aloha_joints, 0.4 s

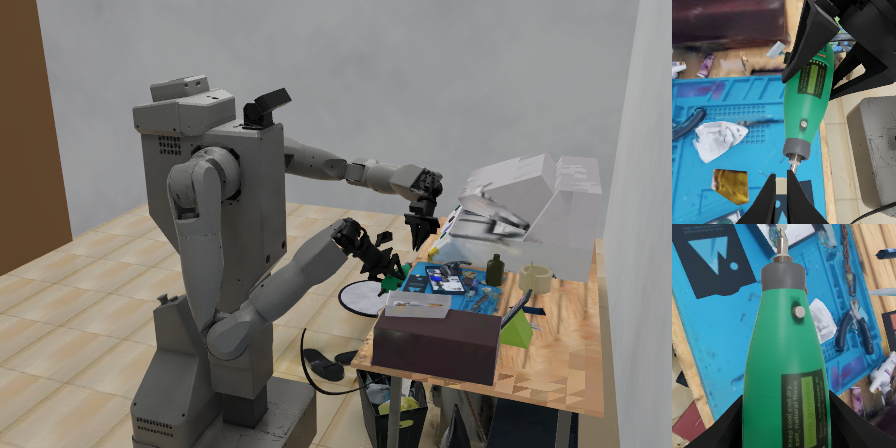R joints -12 -16 26 125 64 -49 80, 522 -22 103, 59 36 -72, 81 -32 50, 48. L joints 57 51 -57 -103 29 35 67, 557 79 168, -5 -70 -72, -100 7 0, 7. Torso joints -450. Base. Head 0 57. Camera 891 -1664 882, -30 89 -34, 95 32 0
[0.991, 0.892, -1.000, -1.790, 0.505, 0.608, 1.169, 0.08, -0.215, -0.272, 0.446, 2.175, 1.111, -0.848, 1.400, 0.53, -0.450, 0.000, 0.000, 0.000, 0.000, 0.999]

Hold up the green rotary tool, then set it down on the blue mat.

[0.984, 0.892, -1.000, -1.801, 0.506, 0.613, 1.160, 0.04, -0.196, -0.206, 0.421, 2.165, 1.174, -0.810, 1.429, 0.06, -0.450, 0.000, 0.000, 0.000, 0.000, 0.999]
